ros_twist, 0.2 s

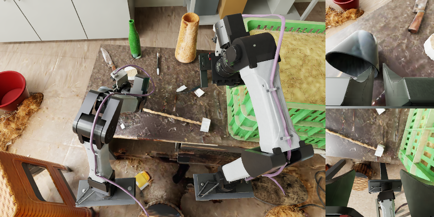R 271 -181 302, 45 -1 -89, 0 -100 1, 87. L 427 212 47, 63 70 -34, 72 -69 -9, 15. Camera -106 19 850, 48 -2 -88, -5 -100 0

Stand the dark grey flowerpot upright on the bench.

right_twist: {linear: {x: 0.000, y: 0.000, z: 0.000}, angular: {x: 0.00, y: 0.00, z: 0.00}}
right_gripper: {position: 0.087}
left_twist: {linear: {x: 0.019, y: -0.024, z: 0.065}, angular: {x: 0.07, y: 0.14, z: -0.28}}
left_gripper: {position: 0.000}
